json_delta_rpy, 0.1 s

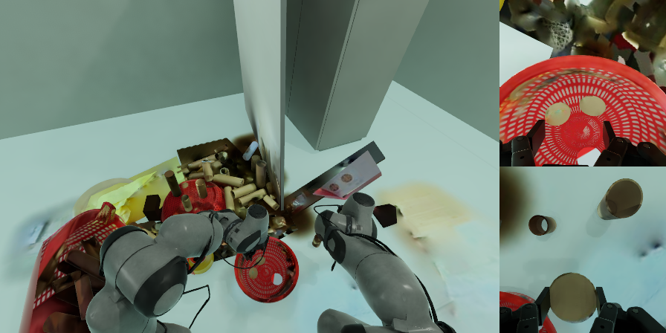R 353 -346 212, -2 3 -100, -65 -76 -1, 54. L 363 -11 117, -2 1 -100, 67 -74 -2, 68. Camera -78 8 1180, 69 1 -73, 0 -100 -1

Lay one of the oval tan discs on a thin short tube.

{"right": {"position": {"x": 0.4, "y": -7.6, "z": -1.0}, "grip": 0.16}, "left": {"position": {"x": -7.2, "y": -9.0, "z": -5.1}, "rotation": {"roll": 0.1, "pitch": -0.1, "yaw": 0.6}}}
